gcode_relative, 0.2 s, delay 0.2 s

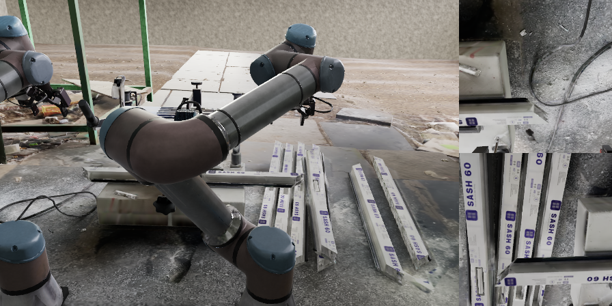R 368 -371 424, 47 1 -88, 2 100 2, 87. L 368 363 434, 48 -1 -88, 4 100 1, 87. Camera -765 -224 772, 93 2 -37, 3 -100 1

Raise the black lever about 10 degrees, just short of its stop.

T2 G91 G1 X2.8 Y-26.3 Z14.9 A7.6 B-1.6 C-9.9 S87.3
